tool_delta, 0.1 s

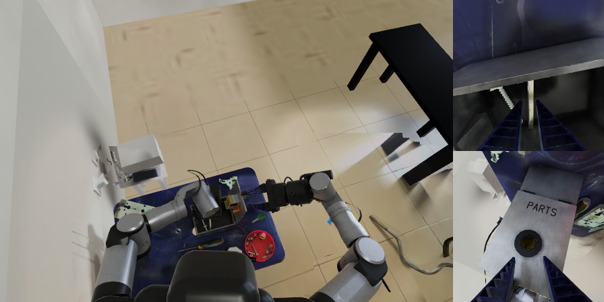R 105 1058 336, -83 56 7, 17 37 -91, 40. L -61 1240 307, 3 100 4, 99 -4 10, 21. Camera 1272, 1 89 46, 100 -1 0

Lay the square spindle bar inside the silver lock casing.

R500500500500500500501 L500501502500500500501
